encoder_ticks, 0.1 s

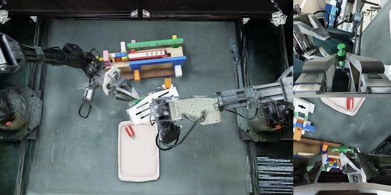R joints 8 5 3 -21 64 -101, 7 -10 222, 28 36 -89, -48 86 19, 60. L joints 28 20 35 71 -78 44, 21 8 190, -64 -77 2, -17 12 -98, 14. Camera -180 -17 993, 25 -1 -97, 1 -100 1
2141,2099,2080,1807,2774,896,60,2369,2270,2448,2860,1159,2553,14

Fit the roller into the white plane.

2136,2099,2090,1808,2756,905,61,2369,2270,2448,2859,1159,2553,0
